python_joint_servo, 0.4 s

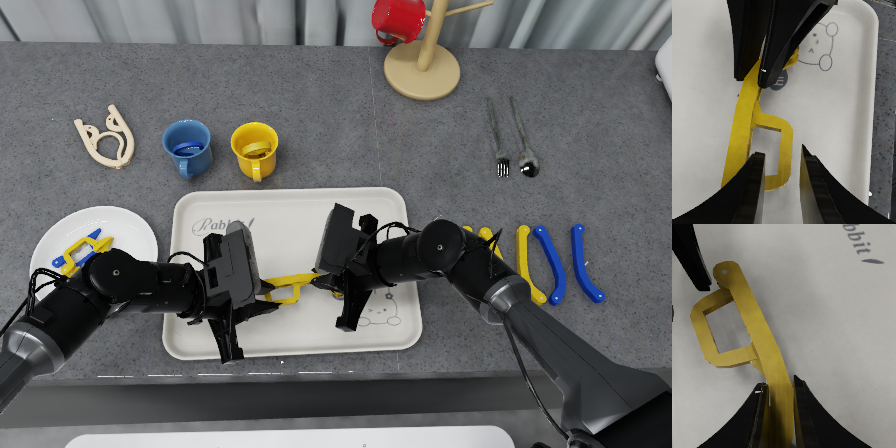R joints 28 86 -56 47 44 -76, 274 -47 65, 16 65 -74, 97 -26 -2, 12. L joints -28 81 -51 -59 45 89, 237 32 86, 17 -69 -70, -98 -20 -5, 21. Camera 12 -16 745, 45 -7 -89, -5 -100 6
right.servo_j([0.482, 1.492, -0.979, 0.819, 0.775, -1.330])
right.gripper.move(0.012)
left.servo_j([-0.492, 1.414, -0.893, -1.037, 0.786, 1.547])
left.gripper.move(0.021)

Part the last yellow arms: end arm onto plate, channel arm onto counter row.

right.gripper.move(0.000)
left.servo_j([-0.492, 1.417, -0.895, -1.057, 0.786, 1.547])
